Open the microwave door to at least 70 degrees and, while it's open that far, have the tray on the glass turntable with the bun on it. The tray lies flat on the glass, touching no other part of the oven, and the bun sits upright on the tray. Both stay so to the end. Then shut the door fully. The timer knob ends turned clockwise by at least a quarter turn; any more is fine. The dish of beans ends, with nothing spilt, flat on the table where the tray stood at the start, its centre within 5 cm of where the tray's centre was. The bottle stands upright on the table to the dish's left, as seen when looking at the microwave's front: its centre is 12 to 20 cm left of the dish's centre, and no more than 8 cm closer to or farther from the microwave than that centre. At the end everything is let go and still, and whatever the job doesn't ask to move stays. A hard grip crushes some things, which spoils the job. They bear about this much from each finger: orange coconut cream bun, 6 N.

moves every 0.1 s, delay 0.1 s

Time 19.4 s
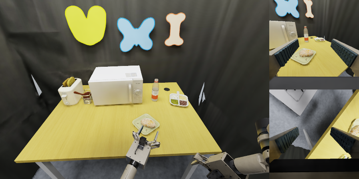C534 R570656307478594526441466573076e586517292 L520633350545502589589500455076e425641257 E500534

B517511499
B517511499
B517510498
B517510498
B517510499
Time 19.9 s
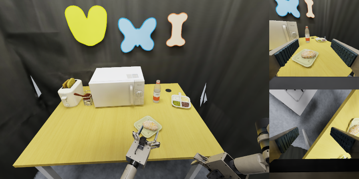C534 R569650305478594526441466573076e585511290 L519627348545502589589500455076e424635255 E500534

B517511499
B517511499
B518511499
B518511499
B518511499
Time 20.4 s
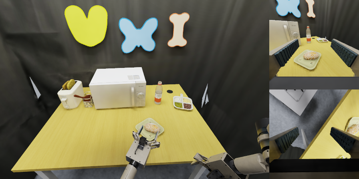C534 R570654309478594526441466573076e586515294 L520631352545502589589500455076e425639259 E500534

B518511499
B517511498
B517510498
B517510499
B517510499
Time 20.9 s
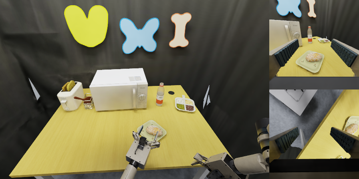C535 R566654300478594526441466573076e582515285 L517631344545502589589500455076e421639251 E500534

B517511499
B517511499
B518511499
B518511499
B518511499
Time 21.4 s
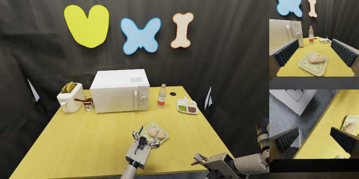C534 R568652304478594526440466573076e584513289 L518629348544502590590500456076e423637254 E500534

B517511499
B517511498
B517511498
B517510499
B518510499
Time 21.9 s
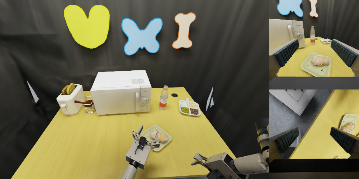C534 R568652305478594526441466573076e584513290 L518629349545502589589500455076e423637256 E500534

B518510499
B517511499
B517511498
B517511499
B517511499
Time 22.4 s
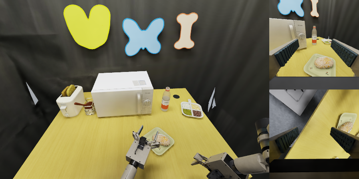C534 R571646304478594526440466573076e587507289 L521623347544502590590500456076e426631254 E500534

B518511499
B518511499
B518511498
B517511498
B517511499
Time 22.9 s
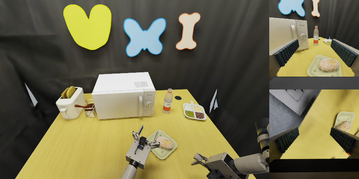C534 R568652306478594526440466573076e585512291 L518628349544502590590500456076e424636255 E500534

B517510499
B517510499
B518510499
B518511499
B518511499
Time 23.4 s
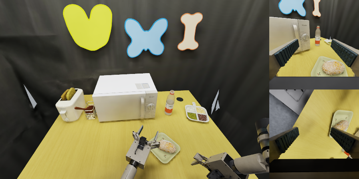C533 R568647302479594527441466573076e584507287 L519623346546502589589500454076e423631253 E500534

B517511498
B517511498
B517511499
B517511499
B517511499
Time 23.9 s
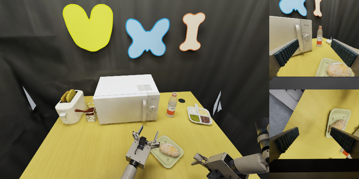C534 R569650308478594526440466573076e585511293 L519627352544502590590500456076e424635258 E500534

B517511499
B517510499
B518510499
B518510499
B518511498
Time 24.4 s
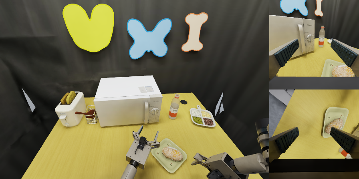C534 R566654306478594526441466573076e583515291 L517631350545502589589500455076e422639256 E500534

B517511498
B517511499
B517511499
B517511499
B518511499
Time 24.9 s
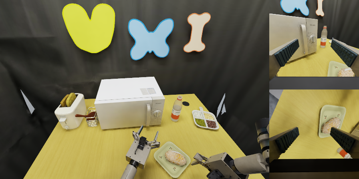C534 R567649309478594526440466573076e583510294 L517626353545502590590500455076e422633259 E500534

B518511499
B518511499
B517511499
B517511499
B517510498
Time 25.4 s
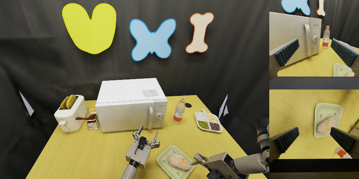C534 R570651302478594526440466573076e586512287 L520628345544502590590500456076e425636252 E500534

B517510498
B513508499
B509506499
B505503500
hold
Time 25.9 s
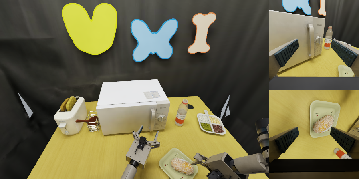C534 R570653304478594526441466573076e586514289 L521630348545502589589500455076e425638255 E500534

hold
hold
E516555
E516555
E507524
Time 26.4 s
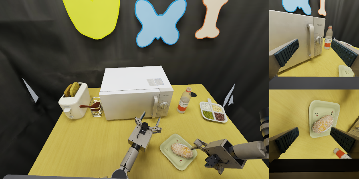C540 R572651301479594527443466575076e588512286 L524628346548502588588500452076e426636256 E502540

hold
hold
B501505494
B500510488
B500514483
B500516480
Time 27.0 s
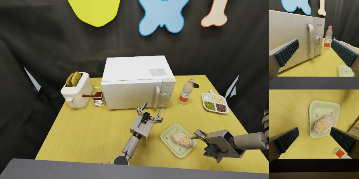C545 R572648299480594528445466576076e588508283 L525624345550502587587500450076e425632258 E503545

B500517479
B500517479
B500517478
B500513484
B500509489
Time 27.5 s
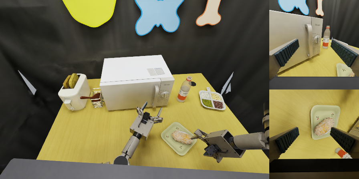C545 R572649298480594528445466577076e587509282 L525625344550502586586500450076e425633257 E503545

B500505494
hold
hold
hold
hold
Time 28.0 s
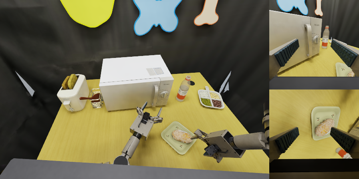C546 R571648298480594527445466576076e587508282 L524624344549502587587500451076e424632256 E503545

L501500506500499500460
L501500512500498500460
L501499513501498499466
L501499513501498499484e511496496
L501499514500498500500e513495494
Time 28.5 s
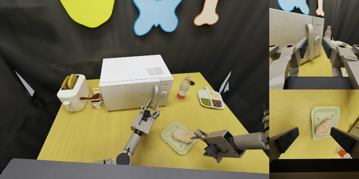C546 R571648298480594527445466576076e586508282 L524624349547501588588500453035e426631259 E503545

Re493500498 L500501513499497500500
Re492500497 L501498513
L502498514500498500500
L501499514
L503499513
